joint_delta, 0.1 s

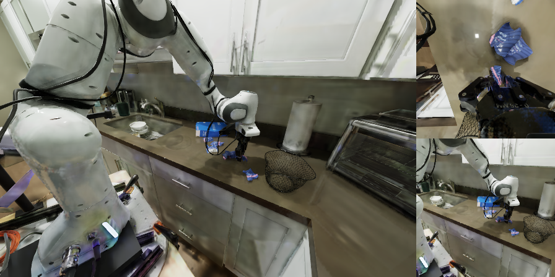R joints 12 32 -24 -114 21 143 53, 598 -127 34, 0 -1 -100, 97 23 0, 27. Camera 50 -420 448, 63 63 -45, 71 -71 1

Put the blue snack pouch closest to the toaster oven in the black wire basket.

R516445478490472454514473
